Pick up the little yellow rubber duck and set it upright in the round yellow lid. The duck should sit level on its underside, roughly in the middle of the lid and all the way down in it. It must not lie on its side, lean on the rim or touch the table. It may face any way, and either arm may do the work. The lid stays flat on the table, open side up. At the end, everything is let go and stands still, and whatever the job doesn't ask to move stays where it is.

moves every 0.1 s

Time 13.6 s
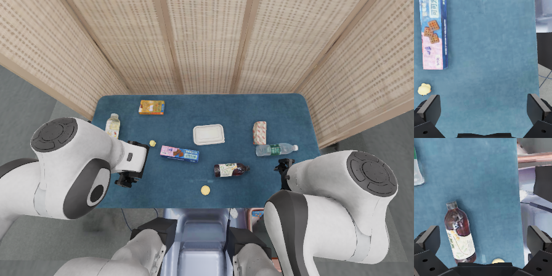C570 R562646260500600502488501401085e548562142 L439647274501600499488499401085e425562157

L496508511500498500500
L492516522500497500500
L487531537500495500500
L485537544500493501500
L485541546500492501500
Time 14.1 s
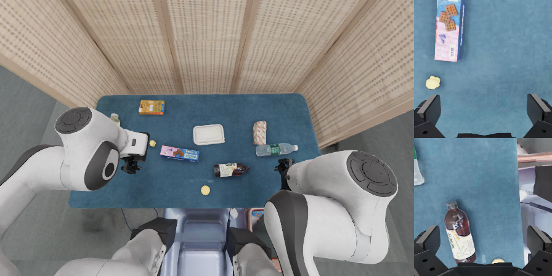C570 R562646260500600502488501401085e548562142 L433660289500600500497500400085e427556177

L485542544500493501500
L486543541500493500500
L486545539500493500500
L488547537500493500500
L489548536500493500500
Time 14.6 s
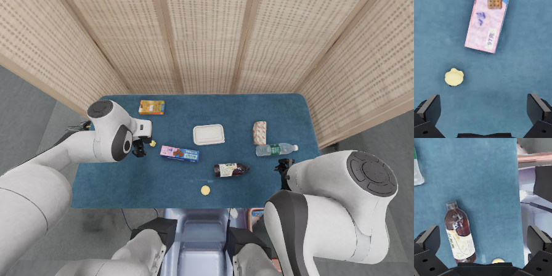C570 R562646260500600502488501401085e548562142 L426684308500600499510499400085e428555210

L490546531500493500500
L491543528501494500500
L494531520501496500500
L496523515500497500500
L498510507
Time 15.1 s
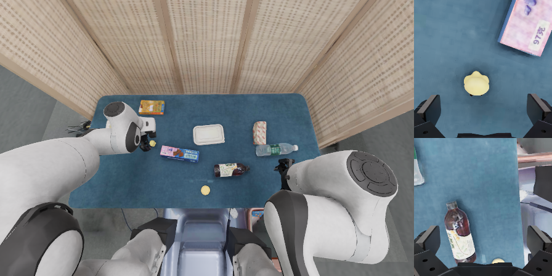C570 R562646260500600502488501401085e548562142 L423701319500600499518500402085e428562230

L499502504
hold
hold
hold
hold
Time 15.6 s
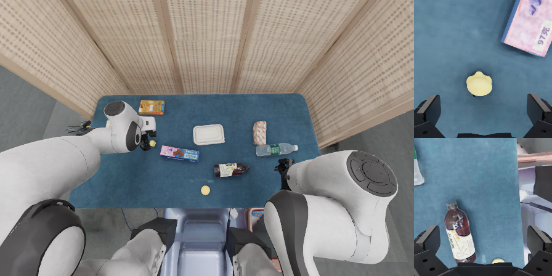C570 R562646260500600502488501401085e548562142 L423702319500600500518500402085e428563232

L498515502500500500471
L497530504500501500471
L497532506500501500474
L499524505501500500483
L501516503501500500493
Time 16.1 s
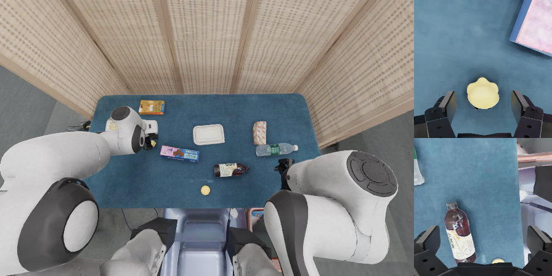C570 R562646260500600502488501401085e548562142 L421713320499600500518500402056e428568240

L501516500
L500516500
L500505502500500499474
L500499503500500499474
L501499502500500500477
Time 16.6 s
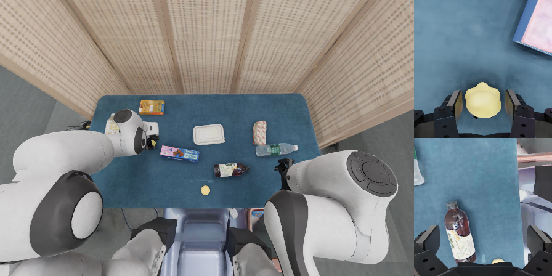C570 R562646260500600502488501401085e548562142 L421717321500600500518500402039e428570242

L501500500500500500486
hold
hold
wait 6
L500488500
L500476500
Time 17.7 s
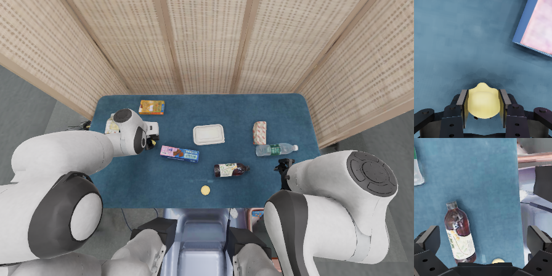C570 R562646260500600502488501401085e548562142 L422715321500600500518500402030e428569241

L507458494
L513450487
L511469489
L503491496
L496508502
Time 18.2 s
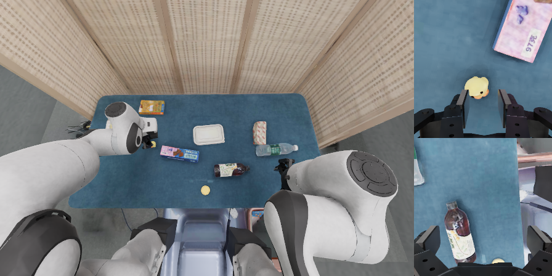C570 R562646260500600502488501401085e548562142 L425699317500600500518500402030e429561228

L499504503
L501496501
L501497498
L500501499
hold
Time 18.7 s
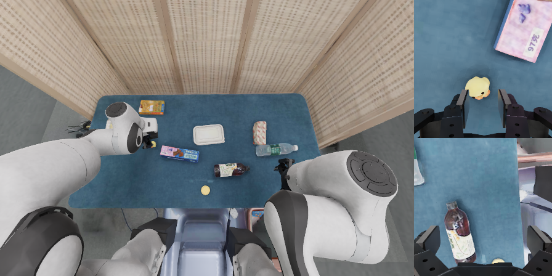C570 R562646260500600502488501401085e548562142 L425700318500600500518500402030e429562229

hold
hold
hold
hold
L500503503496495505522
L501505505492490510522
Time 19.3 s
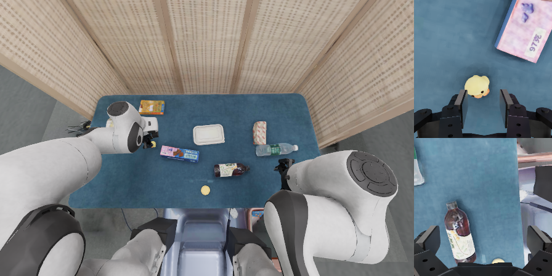C570 R562646260500600502488501401085e548562142 L425701318496600496523497403038e430563231

L504507511487485517519
L505508514485481520510
L503508514485481520500
L502507514487482518500
L500504509490487513500
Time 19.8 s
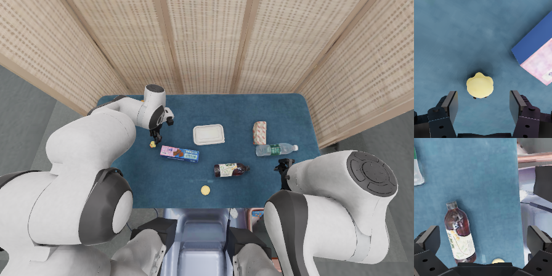C570 R562646260500600502488501401085e548562142 L427706323471590467555487417052e439575247

L500502508492491510500
L501501504496495504500
hold
hold
L500499498
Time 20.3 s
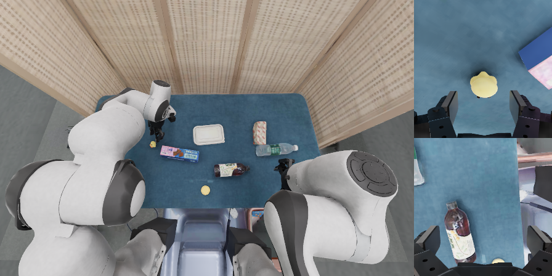C570 R562646260500600502488501401085e548562142 L427706325468586460561487422052e442581253

hold
hold
hold
hold
L496511495501501500500
L491522490
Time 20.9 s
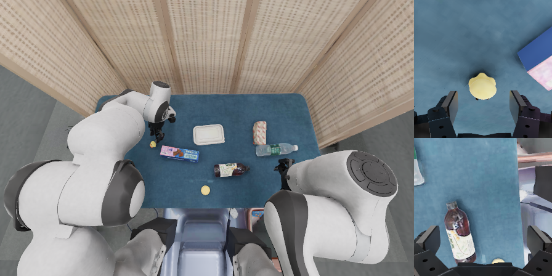C570 R562646260500600502488501401085e548562142 L426709323468586461560487421052e441581252

L489526488
L490521492
L495512497
L496510497
L497506498500500501478
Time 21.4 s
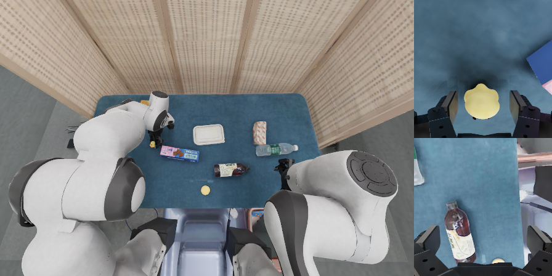C570 R562646260500600502488501401085e548562142 L423717320468586461560487421052e441582254

L498502500500500501478
L499499501500500501481
L499499501500500501491
hold
hold
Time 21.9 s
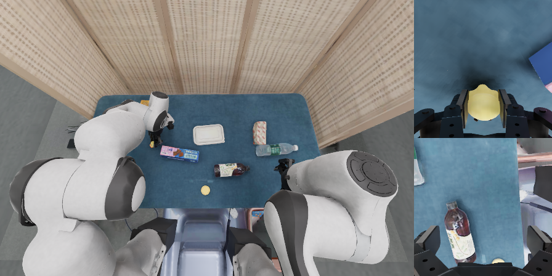C570 R562646260500600502488501401085e548562142 L423717319468586461560487421030e441582254

hold
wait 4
L500489500
L500478500
L501457500506500495500
L501446500511501491500
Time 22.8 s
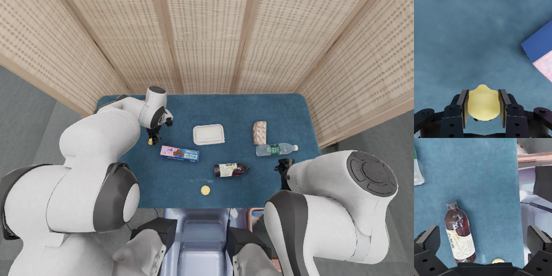C570 R562646260500600502488501401085e548562142 L423706321470589466560489421030e440577249

L499464496508500492500
L498491495502500497500
L503512500
L504507501
L501495500
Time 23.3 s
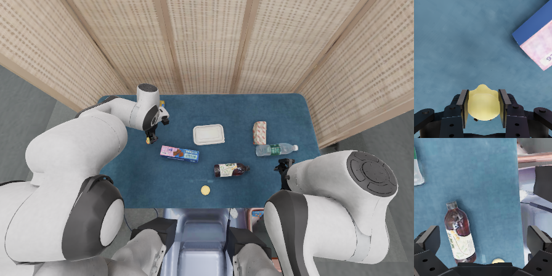C570 R562646260500600502488501401085e548562142 L423701320474592470559491420030e437571243

L499496499
L500502499
L501503500
hold
hold
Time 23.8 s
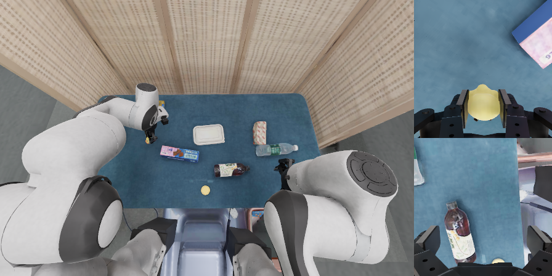C570 R562646260500600502488501401085e548562142 L423700320474592470559490420030e437570241

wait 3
L509492492501500499500
L519485484502500498500
L535482469504500497500
L544487461505500496500
L549495456506500495500
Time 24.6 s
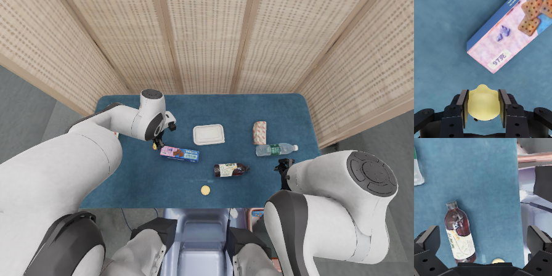C570 R562646260500600502488501401085e548562142 L436693310478594474559491419030e437563230

L547498457506499495500
L546499459506499496500
L547500459506500496500
L549502458506500495500
L548504458506500495500
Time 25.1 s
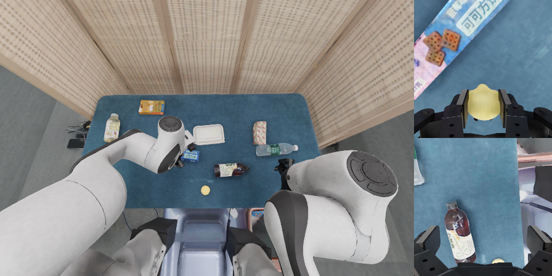C570 R562646260500600502488501401085e548562142 L464693286487598485558495419030e436556211

L547506459506500495500
L548507459506500495500
L548509458506499495500
L546511459506499495500
L542514463505500496500
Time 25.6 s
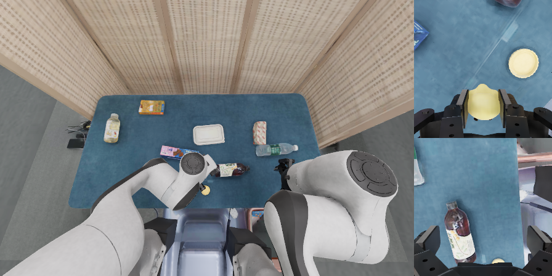C570 R562646260500600502488501401085e548562142 L489697265496600495558498418030e438554202

L538516468504500496500
L527517478503499497500
L518518486503499497500
L506511495
L501504499
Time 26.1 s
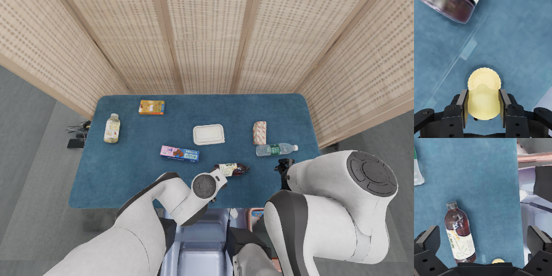C570 R562646260500600502488501401085e548562142 L499704256500600500558500419030e443555205

hold
hold
hold
hold
hold
L501511499
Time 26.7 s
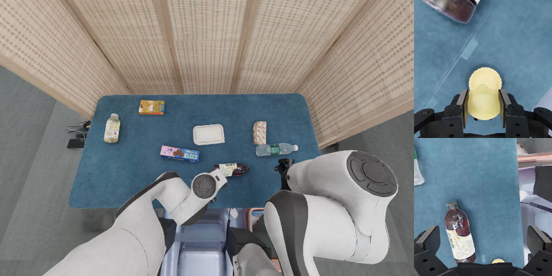C570 R562646260500600502488501401085e548562142 L499703257500600500558500419030e443555204

L501519498
L501523498
L501515500
L501509501
L501508501
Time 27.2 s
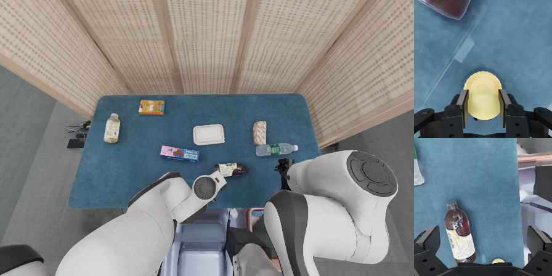C570 R562646260500600502488501401085e548562142 L499712256500600500558500419030e448558212

L501510501
L501509501
L501505501
L501504500
L501506500
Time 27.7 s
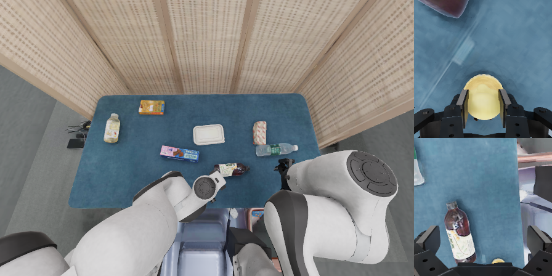C570 R562646260500600502488501401085e548562142 L499715256500600500558500419030e450559215

L501508500
L501506501
L501501501
hold
hold
hold
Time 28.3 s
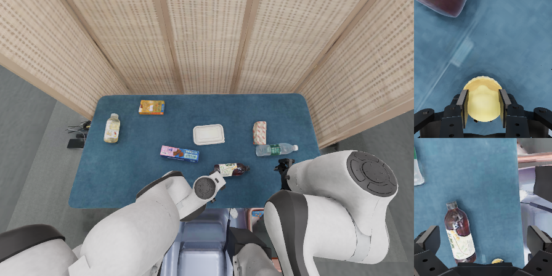C570 R562646260500600502488501401085e548562142 L499717256500600500558500419030e451560217

L501500500500500500517
L501500500500500500517
L500500500500500500514
L500500500500500500505
hold
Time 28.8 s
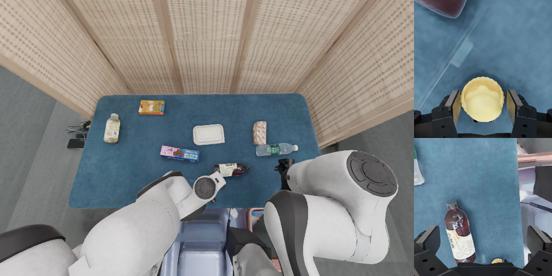C570 R562646260500600502488501401085e548562142 L499717256500600500558500419047e451560216

hold
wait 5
L500488500500500500539
L500475500500500500539
L499456500500500501535
L498447499500500501527
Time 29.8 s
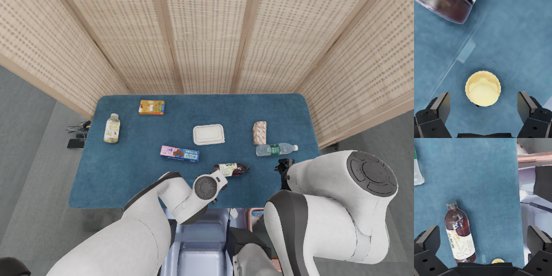C570 R562646260500600502488501401085e548562142 L500705256499600500558501419072e444556207

L498449498499500500518
L498456498499500500509
L499479498
L500494500
L500504499
